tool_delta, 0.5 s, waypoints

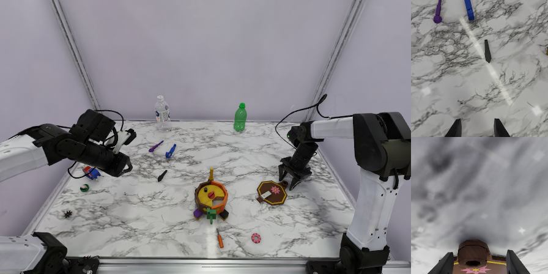R 330 637 485, -22 96 -16, 51 -3 -86, 46. L -254 483 428, 25 85 47, 88 0 -47, 34. Camera 659, 1 64 77, 100 -1 0

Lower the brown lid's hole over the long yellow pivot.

R399495479498552500501 L500500500500500500501
